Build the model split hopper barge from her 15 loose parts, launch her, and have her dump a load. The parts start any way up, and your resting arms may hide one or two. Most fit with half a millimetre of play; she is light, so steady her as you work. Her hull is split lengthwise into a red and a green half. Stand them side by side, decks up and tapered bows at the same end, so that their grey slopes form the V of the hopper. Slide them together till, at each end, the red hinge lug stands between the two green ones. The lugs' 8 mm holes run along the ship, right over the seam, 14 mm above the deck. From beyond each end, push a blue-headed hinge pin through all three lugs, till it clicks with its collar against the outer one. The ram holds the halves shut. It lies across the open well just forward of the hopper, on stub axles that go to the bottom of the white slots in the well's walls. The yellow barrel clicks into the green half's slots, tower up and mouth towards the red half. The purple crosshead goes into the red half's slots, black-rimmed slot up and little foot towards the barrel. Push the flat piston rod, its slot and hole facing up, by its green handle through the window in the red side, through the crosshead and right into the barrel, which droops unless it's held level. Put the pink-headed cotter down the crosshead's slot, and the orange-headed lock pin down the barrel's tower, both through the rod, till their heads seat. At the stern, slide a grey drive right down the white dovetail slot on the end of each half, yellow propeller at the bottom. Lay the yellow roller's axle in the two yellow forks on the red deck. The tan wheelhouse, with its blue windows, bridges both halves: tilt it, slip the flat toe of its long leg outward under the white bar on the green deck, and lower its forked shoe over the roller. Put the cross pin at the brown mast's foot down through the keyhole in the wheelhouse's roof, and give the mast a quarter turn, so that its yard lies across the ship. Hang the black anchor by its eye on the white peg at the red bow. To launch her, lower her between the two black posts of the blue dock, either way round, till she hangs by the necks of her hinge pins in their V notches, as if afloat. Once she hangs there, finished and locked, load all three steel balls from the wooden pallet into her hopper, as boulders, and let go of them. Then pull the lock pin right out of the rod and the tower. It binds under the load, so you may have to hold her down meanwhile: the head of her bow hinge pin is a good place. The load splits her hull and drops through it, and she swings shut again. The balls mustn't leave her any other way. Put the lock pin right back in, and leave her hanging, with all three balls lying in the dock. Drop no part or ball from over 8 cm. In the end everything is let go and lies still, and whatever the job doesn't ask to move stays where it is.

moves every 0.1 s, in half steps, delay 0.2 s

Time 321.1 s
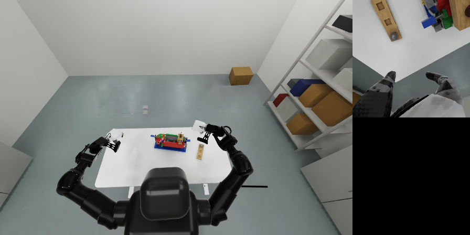C550 R547722398512597520419498558046e585662311 L392734388509598519537479590030e374673290

R543638491492516502500
R539640492492516502500
R531628490492510502500
R527614490494508502500
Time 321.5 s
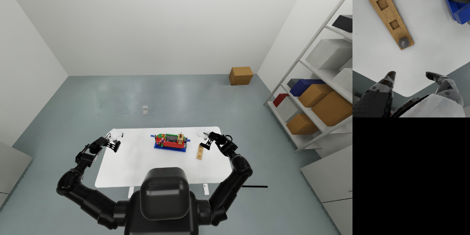C550 R557743398513598516426498567046e588670311 L392734388509598519537479590030e374673290

R514582493496504502500
R504560494
R498530498
R498514496
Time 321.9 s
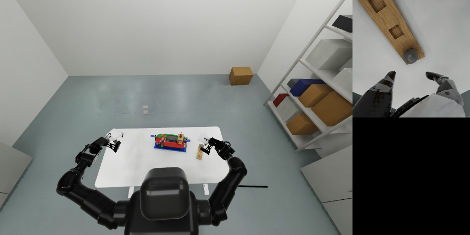C550 R563764397512598513430499571046e587681315 L392734388509598519537479590030e374673290

hold
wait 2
R502514498
R502524500
R500536498
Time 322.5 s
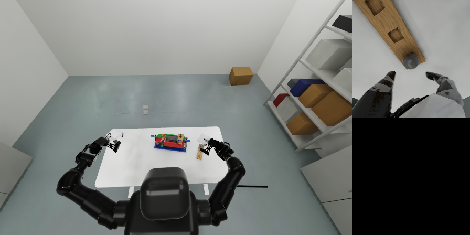C550 R563768397512599512430500571046e586684316 L392734388509598519537479590030e374673290

R500544498
R500538498
R500528498
R500514498
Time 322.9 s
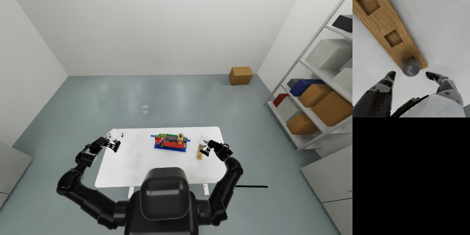C550 R563774397512598513430499571046e585687317 L392734388509598519537479590030e374673290

R498506498
R498502500500500500460
R498502500500500500460
R500502498500500500476
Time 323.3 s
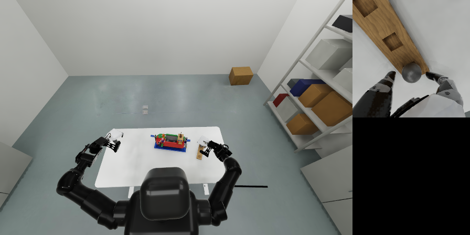C550 R563776397512599512430500571038e584689317 L392734388509598519537479590030e374673290

R500502498500500500475
R500502498500500500475
hold
hold
